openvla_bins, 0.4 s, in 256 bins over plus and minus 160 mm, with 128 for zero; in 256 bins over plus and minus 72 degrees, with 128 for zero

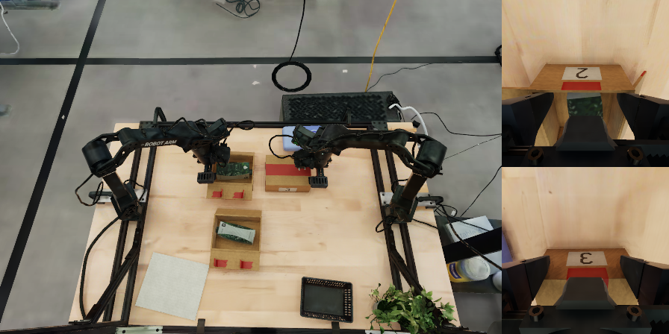R 225 16 1088, -3 43 90, -3 90 -43, 80. L -134 1 1098, 19 42 89, 5 -91 42, 80. Camera 1059, -2 -41 -91

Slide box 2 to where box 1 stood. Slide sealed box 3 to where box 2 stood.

126 129 128 128 127 127 255 107 127 128 128 128 128 255
